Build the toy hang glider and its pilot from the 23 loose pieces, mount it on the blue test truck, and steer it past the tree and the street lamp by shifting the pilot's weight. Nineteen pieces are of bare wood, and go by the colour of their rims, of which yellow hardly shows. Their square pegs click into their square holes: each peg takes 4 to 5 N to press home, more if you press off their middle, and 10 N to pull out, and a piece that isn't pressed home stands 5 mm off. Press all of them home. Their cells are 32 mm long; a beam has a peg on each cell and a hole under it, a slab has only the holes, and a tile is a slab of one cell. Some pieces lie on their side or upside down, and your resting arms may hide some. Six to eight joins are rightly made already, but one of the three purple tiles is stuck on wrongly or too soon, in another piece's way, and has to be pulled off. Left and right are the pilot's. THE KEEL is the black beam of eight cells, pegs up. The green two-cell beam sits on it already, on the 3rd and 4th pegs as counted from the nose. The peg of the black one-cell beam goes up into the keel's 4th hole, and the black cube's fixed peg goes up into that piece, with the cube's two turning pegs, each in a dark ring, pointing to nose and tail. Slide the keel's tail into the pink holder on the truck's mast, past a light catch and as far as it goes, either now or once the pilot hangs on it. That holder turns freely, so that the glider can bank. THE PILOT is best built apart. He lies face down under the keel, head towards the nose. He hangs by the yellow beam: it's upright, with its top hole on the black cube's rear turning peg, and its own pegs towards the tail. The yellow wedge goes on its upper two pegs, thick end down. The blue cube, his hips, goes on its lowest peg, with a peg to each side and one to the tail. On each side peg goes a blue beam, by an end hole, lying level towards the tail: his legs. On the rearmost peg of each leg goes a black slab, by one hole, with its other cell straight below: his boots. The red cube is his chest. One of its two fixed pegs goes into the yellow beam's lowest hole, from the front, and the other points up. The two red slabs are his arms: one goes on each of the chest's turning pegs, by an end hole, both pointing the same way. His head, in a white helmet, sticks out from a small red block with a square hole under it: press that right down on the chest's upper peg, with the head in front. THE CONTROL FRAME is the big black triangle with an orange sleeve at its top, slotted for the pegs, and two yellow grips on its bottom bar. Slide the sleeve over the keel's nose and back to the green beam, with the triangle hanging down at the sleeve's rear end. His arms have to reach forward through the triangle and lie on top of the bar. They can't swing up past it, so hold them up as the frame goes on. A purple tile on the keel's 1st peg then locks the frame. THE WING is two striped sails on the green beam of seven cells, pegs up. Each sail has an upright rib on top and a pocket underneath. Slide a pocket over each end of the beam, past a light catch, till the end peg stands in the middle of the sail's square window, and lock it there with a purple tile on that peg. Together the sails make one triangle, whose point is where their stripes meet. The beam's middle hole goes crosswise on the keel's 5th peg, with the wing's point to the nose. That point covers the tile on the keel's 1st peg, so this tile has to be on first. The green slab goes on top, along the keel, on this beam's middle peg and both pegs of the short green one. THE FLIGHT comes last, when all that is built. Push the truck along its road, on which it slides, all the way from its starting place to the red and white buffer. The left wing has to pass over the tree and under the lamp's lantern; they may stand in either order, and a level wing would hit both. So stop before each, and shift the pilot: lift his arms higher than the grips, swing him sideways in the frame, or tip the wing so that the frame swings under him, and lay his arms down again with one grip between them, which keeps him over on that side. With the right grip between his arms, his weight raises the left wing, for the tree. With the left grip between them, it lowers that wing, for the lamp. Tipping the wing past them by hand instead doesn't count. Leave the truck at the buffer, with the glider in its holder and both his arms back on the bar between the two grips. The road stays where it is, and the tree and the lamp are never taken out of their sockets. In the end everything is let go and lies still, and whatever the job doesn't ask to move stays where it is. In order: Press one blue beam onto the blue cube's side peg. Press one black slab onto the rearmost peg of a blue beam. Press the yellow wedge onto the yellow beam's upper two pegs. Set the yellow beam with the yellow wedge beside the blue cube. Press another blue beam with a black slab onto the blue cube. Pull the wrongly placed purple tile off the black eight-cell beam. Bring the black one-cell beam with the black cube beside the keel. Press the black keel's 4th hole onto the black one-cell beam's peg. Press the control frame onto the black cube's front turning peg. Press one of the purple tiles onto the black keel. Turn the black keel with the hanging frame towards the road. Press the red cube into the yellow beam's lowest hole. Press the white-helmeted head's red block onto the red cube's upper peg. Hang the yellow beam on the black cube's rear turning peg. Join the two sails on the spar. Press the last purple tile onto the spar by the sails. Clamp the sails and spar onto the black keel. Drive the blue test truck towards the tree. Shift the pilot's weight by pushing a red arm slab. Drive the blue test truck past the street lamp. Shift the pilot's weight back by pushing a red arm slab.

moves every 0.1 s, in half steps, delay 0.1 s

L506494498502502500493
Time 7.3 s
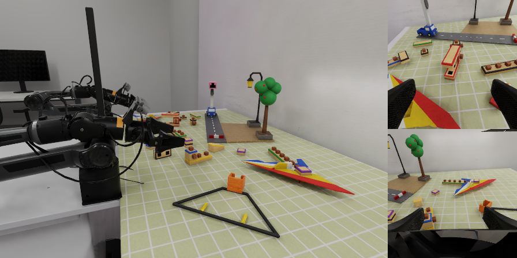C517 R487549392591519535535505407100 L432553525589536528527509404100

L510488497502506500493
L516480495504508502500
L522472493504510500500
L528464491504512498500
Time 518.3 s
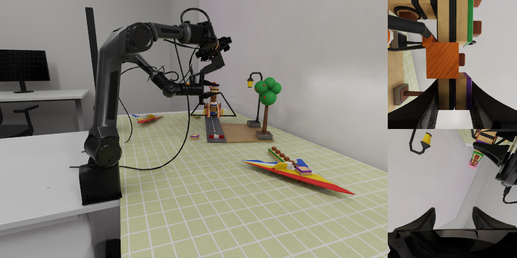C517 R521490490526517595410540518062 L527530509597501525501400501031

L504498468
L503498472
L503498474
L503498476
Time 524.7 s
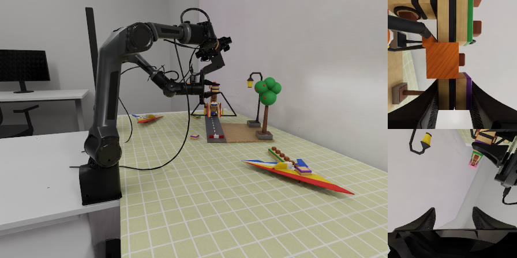C517 R521490490526517595410540518062 L527529508597501526501400502031

L499498510
L500496504
L500496500
L500496500
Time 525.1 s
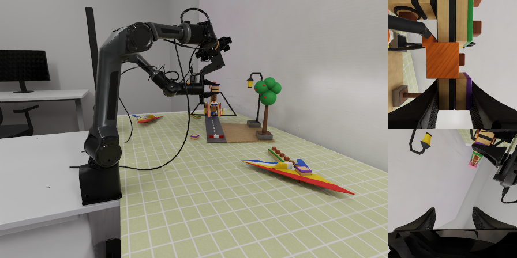C517 R521490490526517595410540518062 L527529510597501526501400502031

L500496500
L500496500
hold
L500496500
L501496510
L503498518
L503498526
L502500530
L500500532
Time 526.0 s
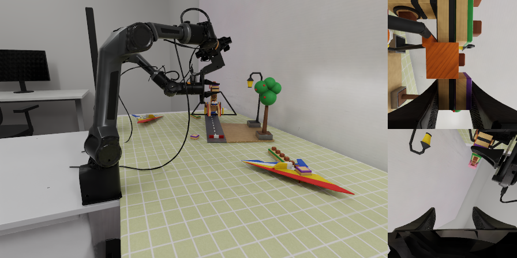C517 R521490490526517595410540518062 L527529512597500525500400502031

L502500542
L499498558500492498490
L496494568498486496490
L495494566498484496490
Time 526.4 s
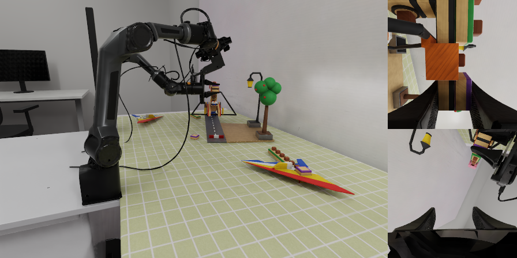C517 R521490490526517595410540518062 L528529514597501523501400501031

L494492572496482494490
L492492580496480494490
L492492586496480494490
L491492590496478494490
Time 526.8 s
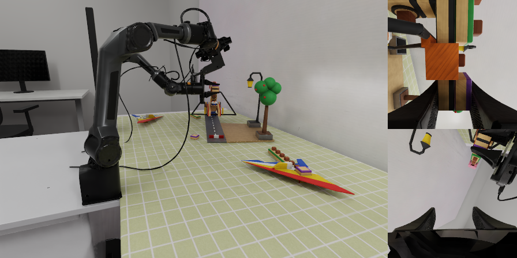C517 R521490490526517595410540518062 L528529515597501523501400501031

L489492592496476494490
L489490592496476494490
L489488596496474492490
L487488599496474492490
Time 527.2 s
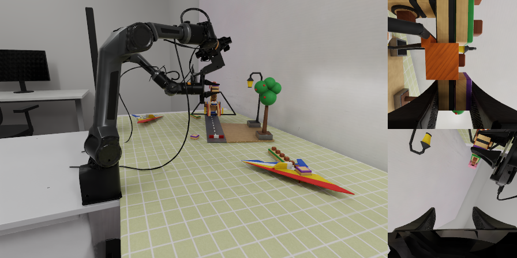C517 R521490490526517595410540518062 L528530516597501523501400501031

L487488595496474492490
L487488593496474492490
L487488591496474492490
L487488591496474492490
L487488591496474492490
L487488591496474492490
L487488591496474492490
L487488591496474492490
L491490562498484494490
L494492530498494496490
L500492502498502498490
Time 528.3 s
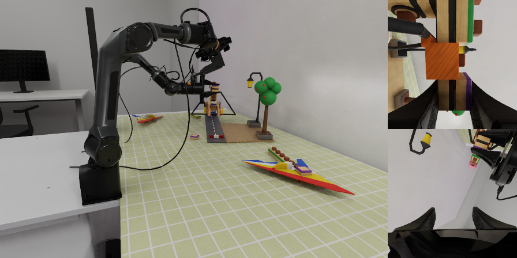C517 R521490490526517595410540518062 L528530517597501523501400501031

L500492504498502498490
L496492530496494496490
L495492550496490496490
L495492552496488496490
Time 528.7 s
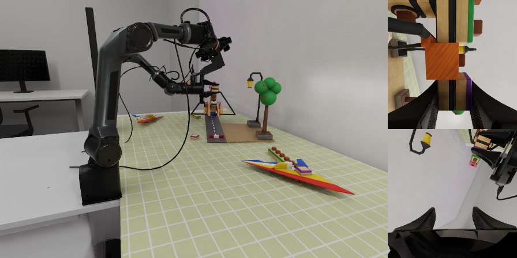C517 R521490490526517595410540518062 L527530517598501522501400501031

L495490564494484494490
L492488574494482494490
L492488580494480494490
L490488586494478494490
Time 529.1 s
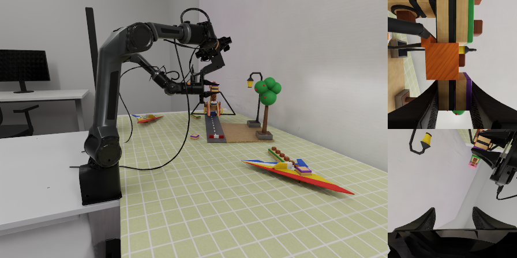C517 R521490490526517595410540518062 L527530518598501522501400501031

L489488588494478492490
L490486578494480492490
L488486583494478492490
L487486589494476492490
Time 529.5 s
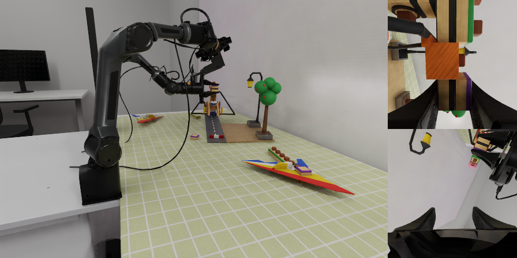C517 R521490490526517595410540518062 L527530519597501522501400501031

L487486595494474492490
L485486597494474492490
L485486595494474492490
L485486595494474492490
L485486595494474492490
L485486595494474492490
L485486595494474492490
L485486595494474492490
L485486595494474492490
L485486595494474492490
L485486595494474492540
L485486595494474492540
L485488591494474492540
L488498577492478496539
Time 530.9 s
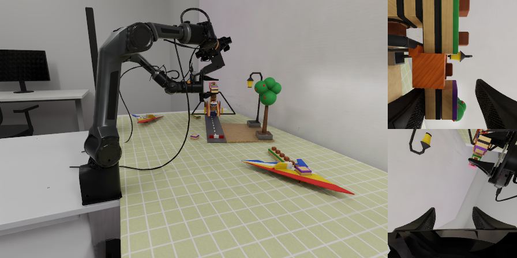C517 R521490490526517595410540518062 L527527522597498524498400499065

L490512578490478499524
L492524578490480501510
L492534578490480505500
L492536578490480505500
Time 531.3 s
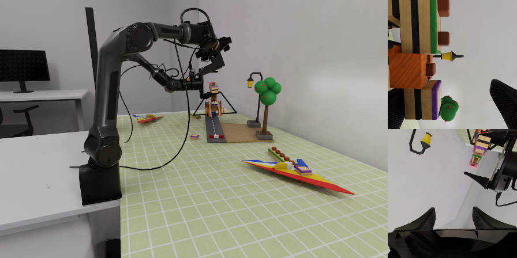C517 R521490490526517595410540518062 L527523522597494524494400499097

L492536578492478506500
L492536578492478506500
L492536578492480506500
L492534578492480506500
L492534578492478506500
L492536578492478506500
L492536578492478506500
L492536578492478506500
L492536578492478506500
L492536578492478506500
L492536578492478506500
L492536578492480506500
L492536578492478506500
L492536578492478506500
L492536578492478506500
L492536578492478506500
L492536578492478506500
L492536578492478506500
L492536578492478506500
L492536578492478506500
L492536578492478506500
L492536578492478506500
L492536578492478506500
L492536578492478506500
L492536578492478506500
L492536578492478506500
L492536578492478506500
L492536578492478506500
L492536578492478506500
L492536578492478506500
L492536578492478506500
L492536578492478506500
L492536578492478506500
L493538552494484504500
L493542526496490504500
L494544502496494502500
L497548478498500502500
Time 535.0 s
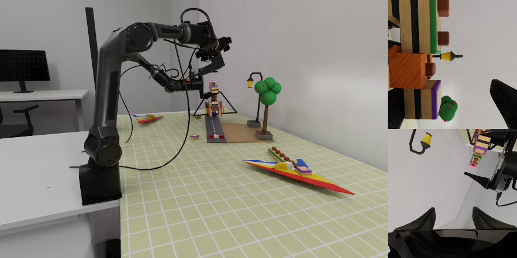C517 R521490490526517595410540517062 L526523521597492525493400498097

L487552475496500504500
L475556475492500506500
L455560478490500507500
L443558485488500509500
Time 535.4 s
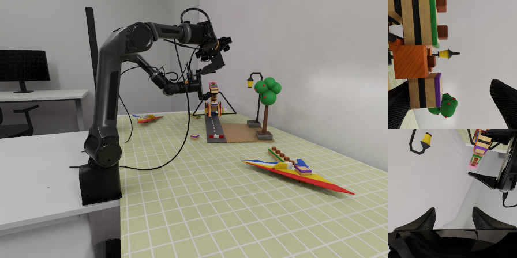C517 R521490490526517595410540517062 L523523519596488525489401494097

L454554494485498511500
L458552498483498511500
L462552498483498511500
L462552500485498511500
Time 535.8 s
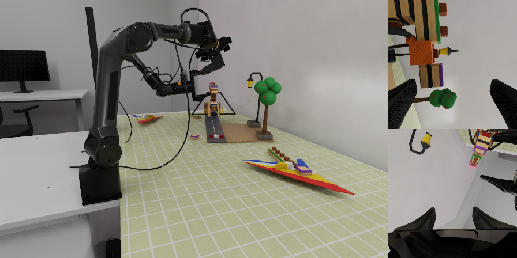C517 R521490490526517595410540517062 L516524517596487524488401493097

L468550500485498511500
L478550501485500513500
L482550501485500513500
L482550501485500513500
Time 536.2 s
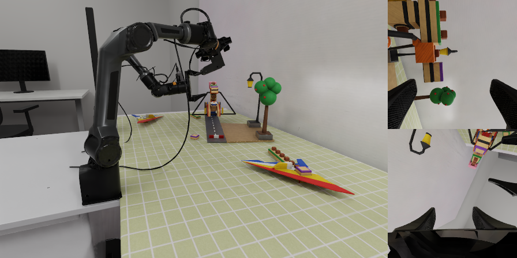C517 R521490490526517595410540517062 L511524517596487525488401494097

L482550499485500513500
L482550499485500511500
L480550499487498511500
L486550501487498511500
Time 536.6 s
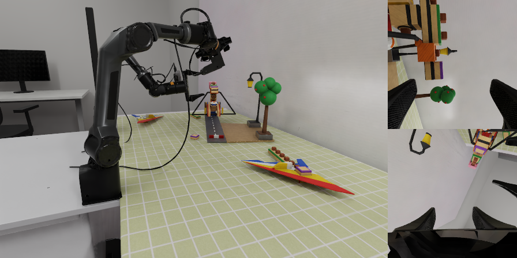C517 R521490490526517595410540517062 L508524517596487525488401494097

L492548502487498513500
L496548502487498513500
L498550502487500513500
L500552502487500513500
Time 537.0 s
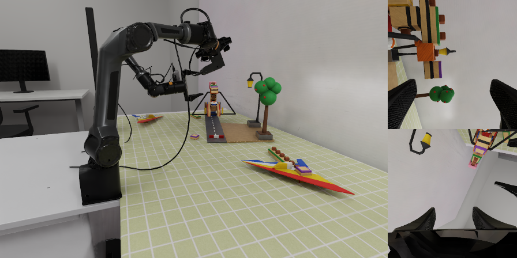C517 R521490490526517595410540517062 L507524517596486525487401494097

L500552502487500513500
L500552500487500513500
L500552500487500513500
L500552502487500513500
L500552502487500513500
L500552502487500513500
L500552500487500513500
L500552500487500513500
L500548502489500513500
L500546502489498513500
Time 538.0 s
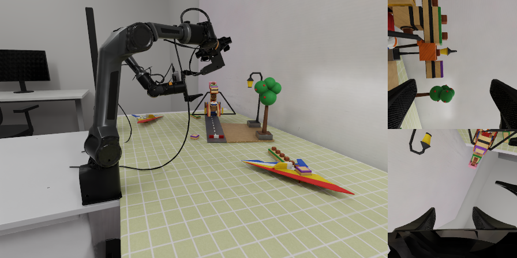C517 R521490490526517595410540517062 L506524517596487525488401496097

L502544502489498513500
L502544502491498512500
L502544500491500512500
L502542500491500512500
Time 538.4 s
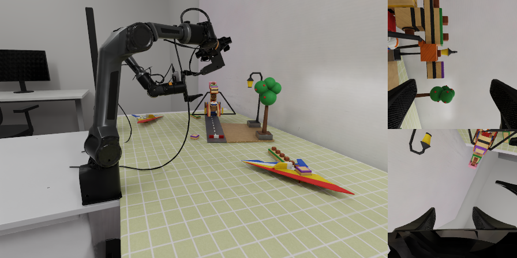C517 R521490490526517595410540517062 L506524517596487525488401496097

L502542500491500512500
L502544498491500512500
L502542500491500512500
L502542500491500512500
L502542498491500512500
L502544500491500512500
L502542500491500512500
R509514482491504489477 L477534515487498517460
R516528465481508481477 L454526530483498521460
R525544445467512470487 L424546544468496534460
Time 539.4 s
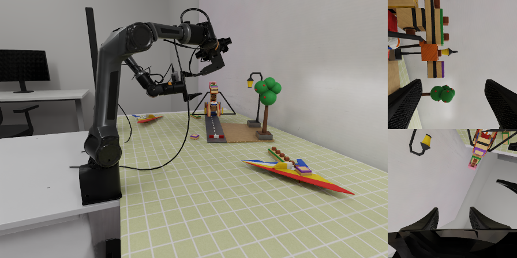C517 R521491490526519595410541517046 L504524517596489525489401497073

R534548430462516462500 L403572559456492544475
R542556414454518454500 L386598566443486551488
R545562404449516449500 L376610568435482553500
R549568398443514447500 L370610567430476546500
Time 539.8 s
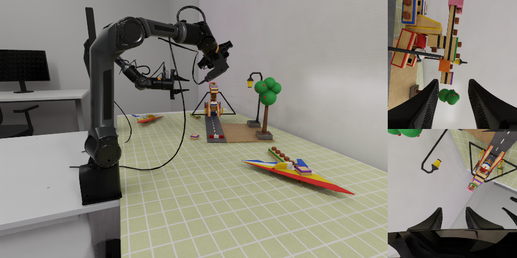C517 R525501479537534587421560510039 L488528527595511530506401515039

R550570394439512445500 L366610565426472542500
R550570394437508447500 L367606559424466536500
R550570394435504449500 L367602555422462532500
R550568394432500450500 L375596548421456526500
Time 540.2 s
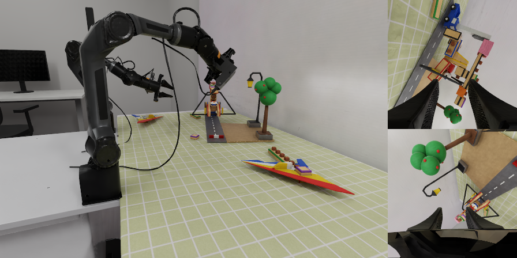C517 R531514463551549571439579489039 L467540540585538537517414548039

R550568392430498450500 L382592542421452520500
R548566392430494454500 L392584532423450514500
R548566394430490456500 L398578527423448510500
R548566394428486460500 L407572521424448504500
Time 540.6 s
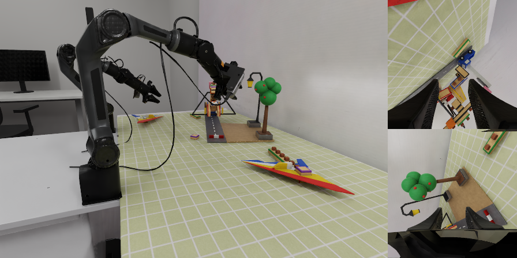C517 R538528445562560551459580457039 L447550551569559542505438578039

R548566394426484464500 L415566518426446500500
R548568394426480468500 L429556512428450494500
R548572394425478472500 L439548511430452490500
R548580394423474478500 L455544510435458487500
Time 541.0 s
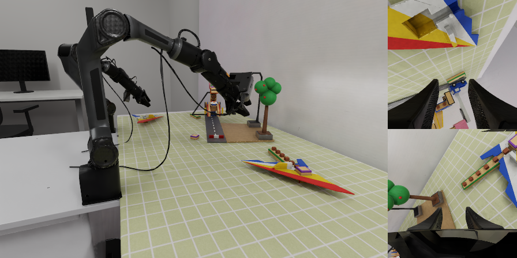C517 R545540428569565532476562425039 L432557558555572541480463591039

R548582394423472482500 L466540506439460483500
R545578396427468486500 L484540505449468481500
R543574400430468490500 L498542504457474484500
R542568416442470495500 L510532499469484486500
